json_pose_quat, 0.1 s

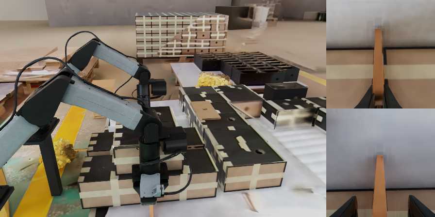R 449 -174 82, -1 1 -100, -100 -3 0, 51. L 441 201 101, 1 -39 -92, 100 3 0, 9. Camera 436 -736 613, 8 91 -41, 100 -9 0
{"right": {"position": [0.449, -0.174, 0.082], "rotation": [0.000, -0.719, 0.695, 0.004], "gripper": 0.051}, "left": {"position": [0.441, 0.201, 0.101], "rotation": [0.141, 0.683, 0.702, -0.141], "gripper": 0.009}}

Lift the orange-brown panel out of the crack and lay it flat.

{"right": {"position": [0.450, -0.174, 0.082], "gripper": 0.026}, "left": {"gripper": 0.000}}
